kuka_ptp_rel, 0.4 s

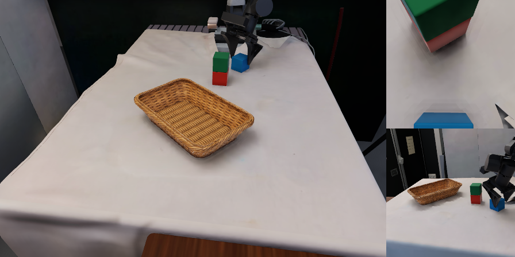R joints 18 81 40 -32 23 50, 244 39 34, 37 -30 -88, -59 -81 3, 74. Camera 1209 17 453, -77 -14 -62, -15 99 -3

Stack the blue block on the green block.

PTP_REL {A1 -0.53, A2 0.94, A3 -0.43, A4 1.72, A5 -0.36, A6 0.12}
GRIP(32.9)
